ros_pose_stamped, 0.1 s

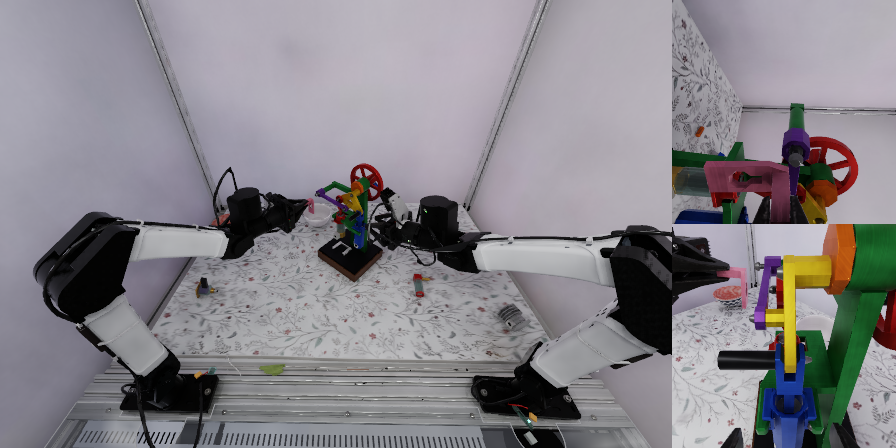R 346 -86 239, 65 72 -25, 74 -67 1, 46. L 418 117 257, 74 -67 -9, 7 -6 100, 9. Camera -176 4 666, 77 2 -64, 1 -100 -2
right_pose: {position: {x: 0.3458, y: -0.0858, z: 0.2390}, orientation: {x: -0.722, y: -0.321, z: -0.562, w: 0.245}}
right_gripper: {position: 0.0463}
left_pose: {position: {x: 0.4180, y: 0.1166, z: 0.2571}, orientation: {x: 0.675, y: 0.303, z: 0.271, w: 0.617}}
left_gripper: {position: 0.0094}

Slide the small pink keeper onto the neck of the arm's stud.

right_pose: {position: {x: 0.3459, y: -0.0857, z: 0.2389}, orientation: {x: -0.722, y: -0.321, z: -0.562, w: 0.245}}
right_gripper: {position: 0.0473}
left_pose: {position: {x: 0.4204, y: 0.1134, z: 0.2888}, orientation: {x: 0.645, y: 0.290, z: 0.285, w: 0.647}}
left_gripper: {position: 0.0000}
